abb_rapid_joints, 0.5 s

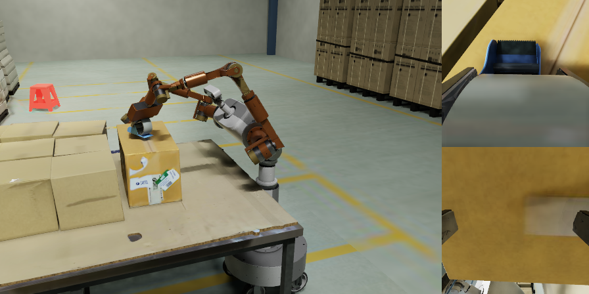R joints 71 34 -53 -89 42 -54 140, 743 -251 162, 7 100 0, 0 0 -100, 84. L joints 75 -93 -80 -73 -47 -59 -106, 788 55 348, 24 -60 -77, -92 -40 2, 56. Base. Camera 1113 1931 901, -36 -87 -34, -93 38 0
T_ROB_R: MoveAbsJ [71.3,33.6,-53.0,-88.6,41.9,-54.1,140.1], vmax, fine, tool0;
T_ROB_R: g_MoveTo 83.7;
T_ROB_L: MoveAbsJ [74.9,-92.6,-79.8,-73.1,-47.3,-59.5,-106.4], vmax, fine, tool0;
T_ROB_L: g_MoveTo 56.5;
Set_base [0.0,0.0,0.0];

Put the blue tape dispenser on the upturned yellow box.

T_ROB_L: MoveAbsJ [72.4,-93.9,-81.5,-77.5,-48.1,-58.8,-102.9], vmax, fine, tool0;
T_ROB_L: g_MoveTo 15.9;
